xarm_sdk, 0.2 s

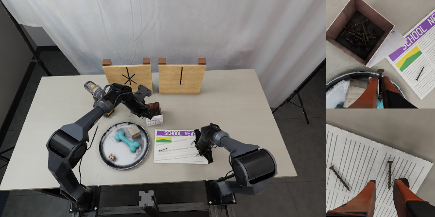R 181 -237 41, 2 2 -100, -96 -27 -3, 21. L 326 28 168, 11 -31 -94, -69 -70 15, 5. Camera -130 -45 942, 53 -2 -85, -4 -100 0
right.set_servo_cartesian([181.3, -237.1, 41.3, -178.4, 0.6, -74.0])
right.set_gripper_position(183)
left.set_servo_cartesian([326.3, 27.5, 167.7, 170.8, -16.8, -41.8])
left.set_gripper_position(40)

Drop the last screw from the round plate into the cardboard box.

right.set_servo_cartesian([175.5, -242.1, 35.6, -180.2, 0.1, -74.5])
right.set_gripper_position(185)
left.set_servo_cartesian([383.7, 1.7, 152.1, 163.0, -20.5, -36.0])
left.set_gripper_position(0)
